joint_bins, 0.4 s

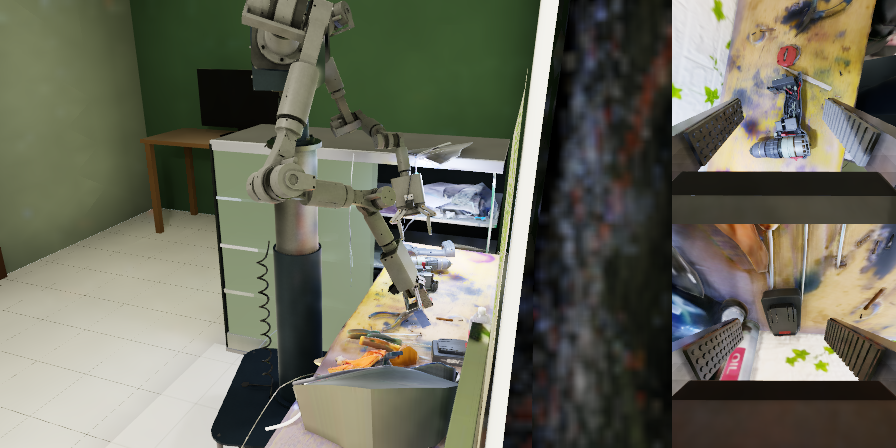R joints -104 78 65 -105 -6 56 -123, 386 -374 112, 50 -6 -87, 14 99 1, 81. L joints 65 100 -38 -78 -20 54 29, 378 49 155, 20 -45 -87, -97 6 -25, 80. Torso joints 309. Base. Camera 265 -1497 757, -9 94 -34, 100 9 0

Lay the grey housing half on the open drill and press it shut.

128 128 128 128 128 128 128 255 128 128 128 128 128 128 128 254 128 144 126 130
